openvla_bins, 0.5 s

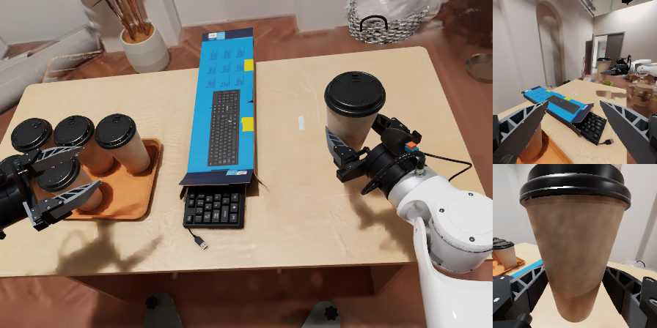R 175 -67 615, -42 -65 63, 89 -44 14, 69. L -275 5 591, 83 -46 33, 56 67 -49, 82. Camera 703, -13 -52 -84

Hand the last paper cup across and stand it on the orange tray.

73 144 126 121 100 84 192 151 127 125 132 147 159 255
